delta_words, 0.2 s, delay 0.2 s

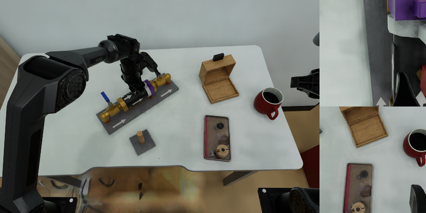R 305 362 248, -1 83 55, 100 4 -5, 12. L -115 625 423, 0 100 0, 55 0 -84, 38. Camera 728, -3 87 48, 100 3 0

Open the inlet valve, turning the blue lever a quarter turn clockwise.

R tipaway 0 close 1 L left 20 up 42 near 7 ccw 8 tipright 1 open 1
